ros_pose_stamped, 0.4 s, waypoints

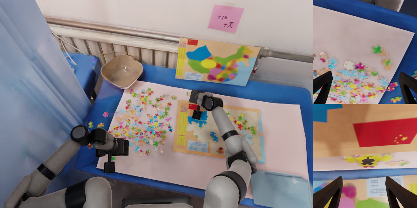R 621 -255 41, 58 -16 -80, 29 96 2, 58. L 306 178 109, -2 -2 -100, 0 100 -2, 89. Camera -3 6 1101, 49 -2 -87, -4 -100 0
right_pose: {position: {x: 0.6212, y: -0.2545, z: 0.0413}, orientation: {x: 0.140, y: 0.938, z: -0.037, w: 0.315}}
right_gripper: {position: 0.0578}
left_pose: {position: {x: 0.3063, y: 0.1777, z: 0.1090}, orientation: {x: 0.001, y: -1.000, z: 0.009, w: 0.009}}
left_gripper: {position: 0.0893}

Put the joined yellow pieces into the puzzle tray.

right_pose: {position: {x: 0.6232, y: -0.2549, z: 0.0355}, orientation: {x: 0.137, y: 0.940, z: -0.038, w: 0.309}}
right_gripper: {position: 0.0890}
